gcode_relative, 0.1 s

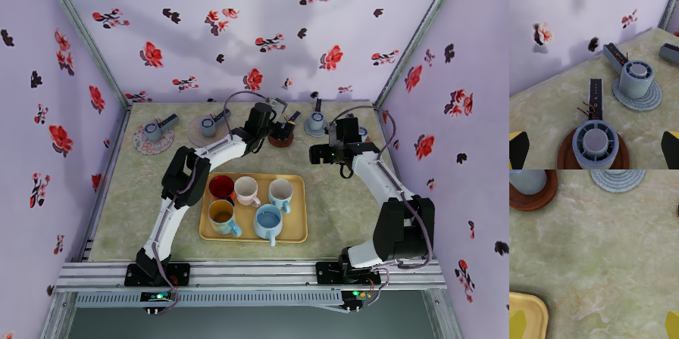R 372 -264 150, 55 6 -83, 10 -99 -1, 93. L 530 -103 154, 73 -55 -40, -60 -80 0, 92. Camera -168 2 960, 51 -1 -86, -1 -100 1

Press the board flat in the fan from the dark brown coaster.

T1 G91 G1 X0.0 Y0.0 Z0.0 A0.0 B0.0 C0.0 S93.0
T2 G91 G1 X0.2 Y0.1 Z-1.1 A0.0 B0.0 C0.0 S92.6
